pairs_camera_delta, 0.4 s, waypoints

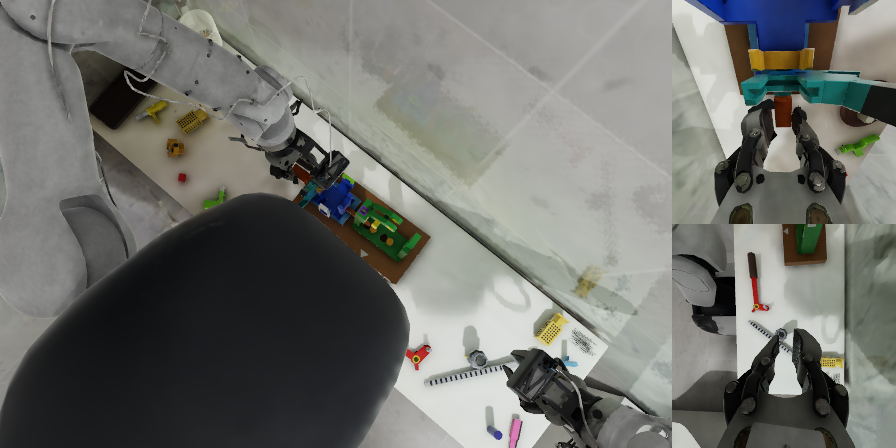R 289 231 793, -51 -29 81, 65 -75 14, 17. L -76 -107 986, 20 36 91, -61 77 -17, 22. Camera 994, 0 -18 -98

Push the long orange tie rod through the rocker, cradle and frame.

R: position x=+0 y=+0 z=+1 grip=-1 | L: position x=+2 y=+2 z=+0 rotation rx=+0.1 ry=+0.0 rz=+0.1 grip=-22
